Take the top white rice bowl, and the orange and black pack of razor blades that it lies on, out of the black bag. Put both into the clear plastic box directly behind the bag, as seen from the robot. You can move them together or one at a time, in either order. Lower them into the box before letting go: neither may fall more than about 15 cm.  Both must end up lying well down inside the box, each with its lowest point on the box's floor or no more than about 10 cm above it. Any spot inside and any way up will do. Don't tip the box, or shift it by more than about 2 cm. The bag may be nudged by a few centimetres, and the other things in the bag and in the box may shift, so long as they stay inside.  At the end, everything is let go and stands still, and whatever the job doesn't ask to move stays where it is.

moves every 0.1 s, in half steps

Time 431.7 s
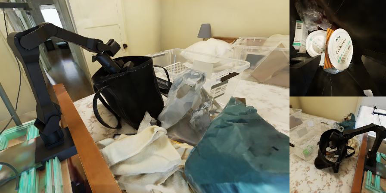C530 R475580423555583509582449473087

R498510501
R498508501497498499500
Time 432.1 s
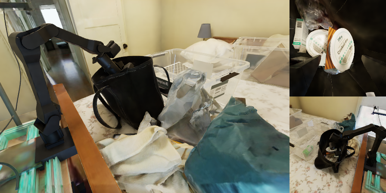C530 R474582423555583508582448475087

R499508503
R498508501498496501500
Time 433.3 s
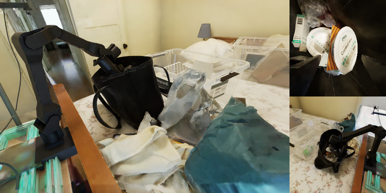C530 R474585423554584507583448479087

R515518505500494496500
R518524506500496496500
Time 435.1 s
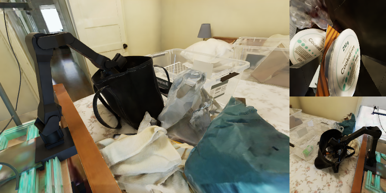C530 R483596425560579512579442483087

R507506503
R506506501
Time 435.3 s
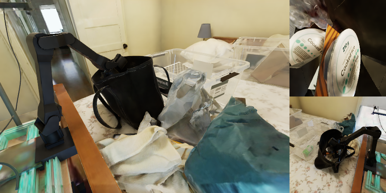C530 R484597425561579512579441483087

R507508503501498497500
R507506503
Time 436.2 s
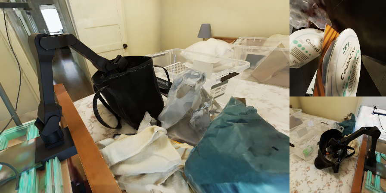C530 R485598425561578513579441484084

R501500502500500500492
R501498502500500500485
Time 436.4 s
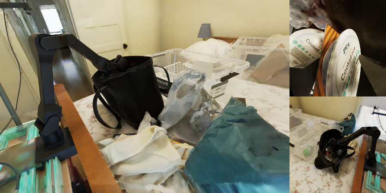C530 R485598425561578513579441484074

R500500500500500500485
R502500499500500500485
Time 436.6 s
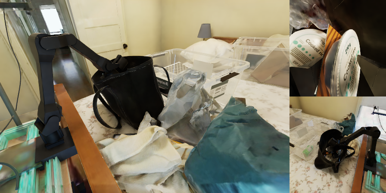C530 R485598426561578513579440484064

R500500500500500500485
R499500498498500501492
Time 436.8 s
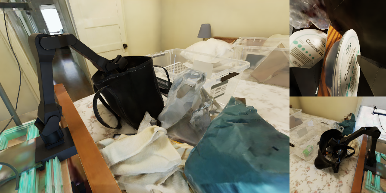C530 R485598426562578513579440484062

R500500500500500500485
R500500500500500500492
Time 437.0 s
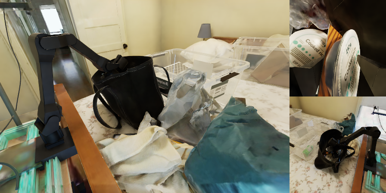C530 R485598426561578513579441484060

R500500500500500500492
R498482501501500497492
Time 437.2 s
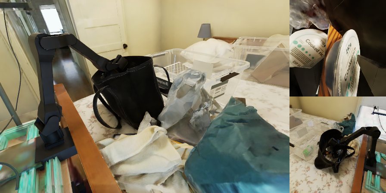C530 R485598425562578513579440484060

R497464499500498496490
R499456498499496494490
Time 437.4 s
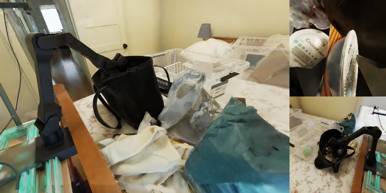C530 R484596425562578513578440484058

R501454497501496494485
R502454496503498493485
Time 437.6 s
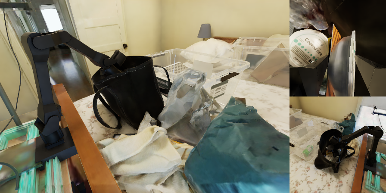C530 R484590425563576514577438486053

R500454496503496493485
R500452496501496494485
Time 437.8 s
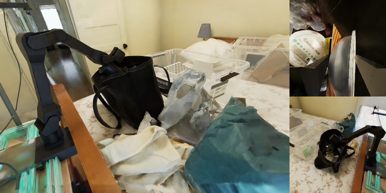C530 R484586424564575515576437486052

R497452495501496494492
R485462502498490504492
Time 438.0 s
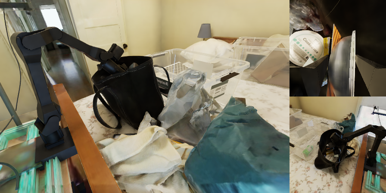C530 R484582424564575516576437488052

R475470513496480512492
R468468517494474518490
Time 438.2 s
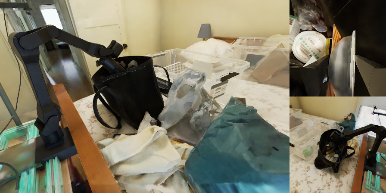C530 R481580425559578519580441495051

R463466516493474519490
R455464518493472519490
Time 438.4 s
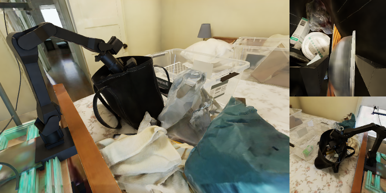C530 R476577427551583522585447504051

R452460518494470520490
R444452520494466520490
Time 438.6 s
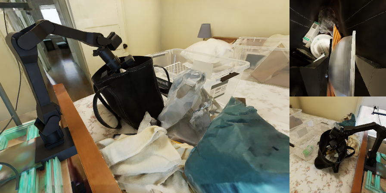C530 R471573429542587525587454514051

R440446521494466518490
R434432519495466515490
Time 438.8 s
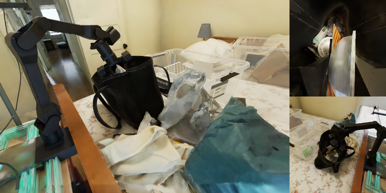C530 R465567431533590528588460526051

R431420517497466514490
R434406511500472507490
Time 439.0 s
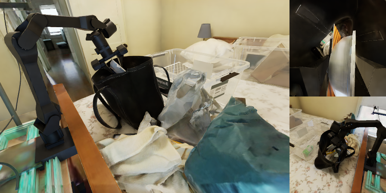C530 R460561432527592529587463534051

R439402505500476504490
R457396496504484495490
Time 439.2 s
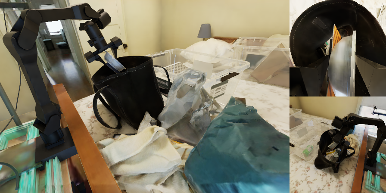C530 R452549432523592532584465542051

R469390491508490490490
R488386488513496483490
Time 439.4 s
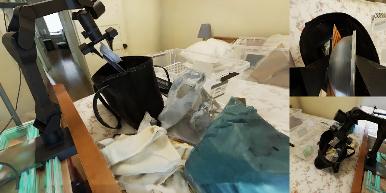C530 R450538432525590536581460543051

R503384486514502477490
R520390487518504472490
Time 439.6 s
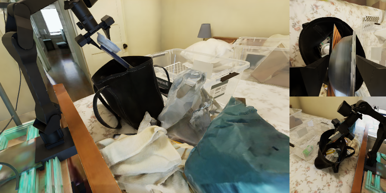C530 R451527431533586540577451540051

R531390490520506469490
R544402499522506467490
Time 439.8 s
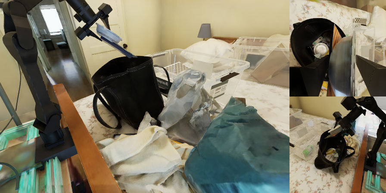C530 R455517430542579545572441536051

R550408504525506468490
R554418511525506468490
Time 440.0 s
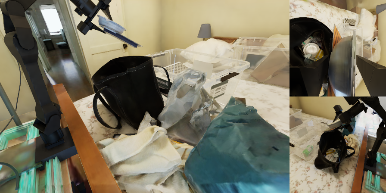C530 R460508431551570550566431529051

R556420515525504468490
R557422516525504468490
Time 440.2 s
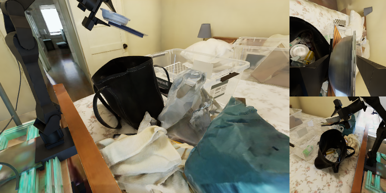C530 R466501433559560555559422522051

R557424516527504467490
R534456509515502479490
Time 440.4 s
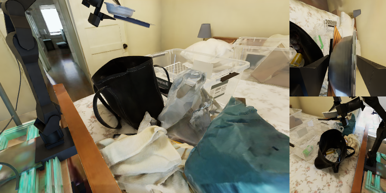C530 R472495435565549558551415515051

R511482503505500492490
R497494499
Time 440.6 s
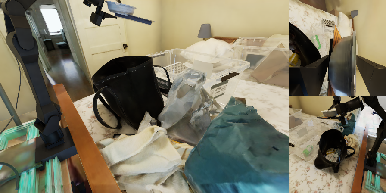C530 R472494435565548558549414515050

R499494498
hold
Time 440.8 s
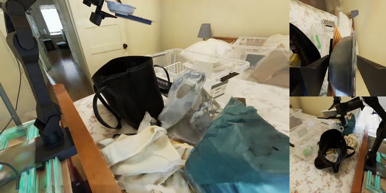C530 R472494435565548559549414515050

hold
R498496501
hold
R504502502503502501490
R516506507506506506490
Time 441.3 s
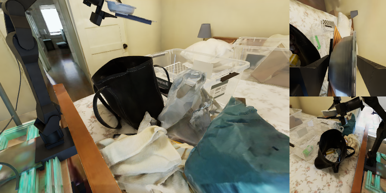C530 R473494436566547559550414513050

R533516515512510512490
R550522521517516516490
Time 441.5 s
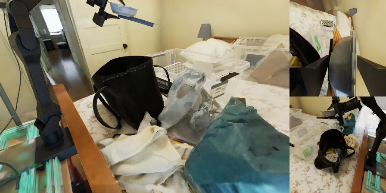C530 R477496437566547558554416507050

R567534524520520521490
R584542526526524526490
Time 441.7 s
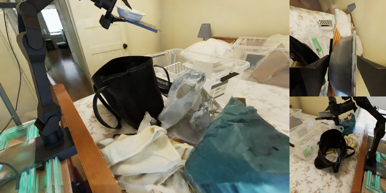C530 R484500440567549556560420497050

R596550525532526529490
R607558521535530530490
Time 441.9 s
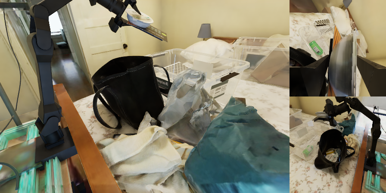C530 R494505442568549555567428482050

R614568514537534533490
R622576507540536534490
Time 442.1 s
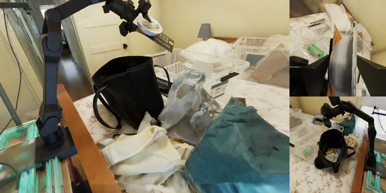C530 R503511443568550553571437469050

R626582498542536533490
R626588488543536535490
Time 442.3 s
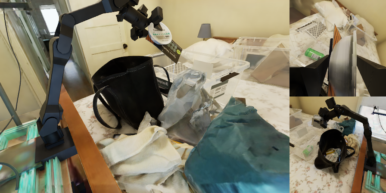C530 R519522442570551550571455447050

R625594477543536535490
R618596470543536532490
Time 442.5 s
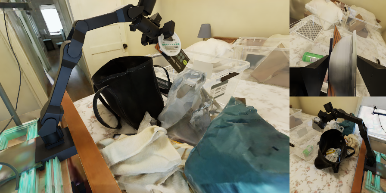C530 R531532439570553548568472432050

R610592460542536530490
R600590457540534527490
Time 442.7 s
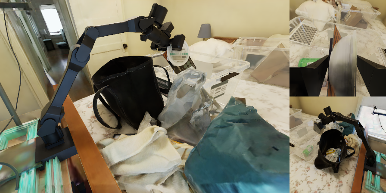C530 R542542435571553546560489421050

R589588454536532525490
R578578454533528522490
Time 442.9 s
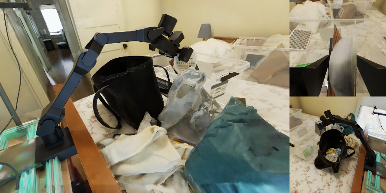C530 R549549431572554544552500415050

R563570457529524520490
R550554462523518514490
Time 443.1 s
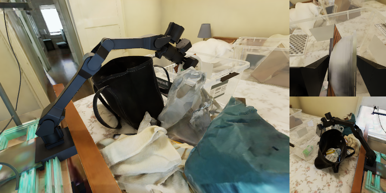C530 R556558425572555543542514410050

R536540471518514510490
R521520485510508505490
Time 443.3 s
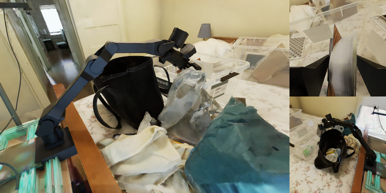C530 R559562423572555542538519410050

R507508496506502501490
hold
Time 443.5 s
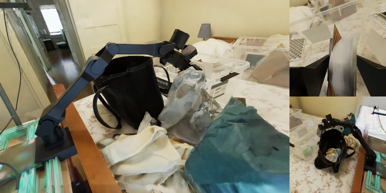C530 R560563422572555542537522410050

hold
hold
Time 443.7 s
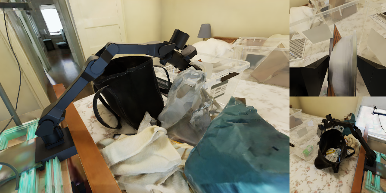C530 R560563423572554543537522410050

hold
hold
hold
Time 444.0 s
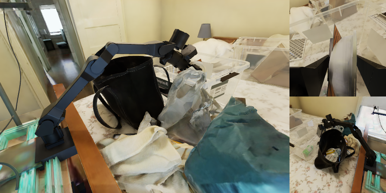C530 R560562423572554543537522410050

hold
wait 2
R497508499498502504490
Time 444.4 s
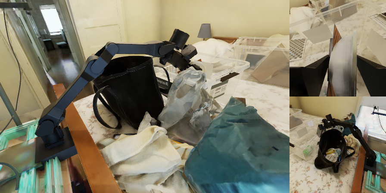C530 R560562423572554543537522410050

R497518499497502507490
R497520499497502507490
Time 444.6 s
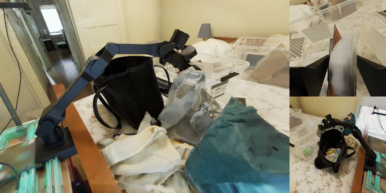C530 R559563422571556542536522409050

R497520499499500506490
R497518499499500506490
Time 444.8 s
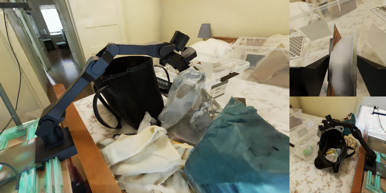C530 R559566422570558541536521409050

R497518499
R496514500499500506490
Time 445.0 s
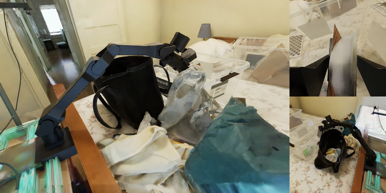C530 R559568422569559541535522409050

R496516500
R500510500499500503490
